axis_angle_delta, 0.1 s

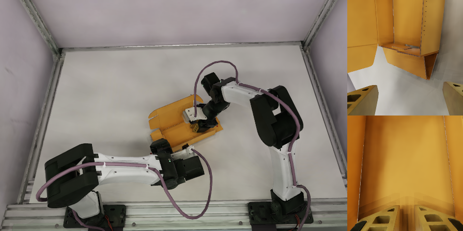R 316 -39 15, -24 56 -79, 92 40 0, 12. L 196 76 72, 71 14 -69, -62 -32 -71, 64. Camera -141 21 943, 49 2 -87, -1 -100 -3

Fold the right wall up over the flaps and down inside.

right position: 0.1 -0.5 -0.7; rotation: -0.98 -0.21 0.00 2.2; gripper: 1.2
left position: 1.9 -0.6 -2.3; rotation: 0.48 -0.27 -0.83 3.5; gripper: 6.4
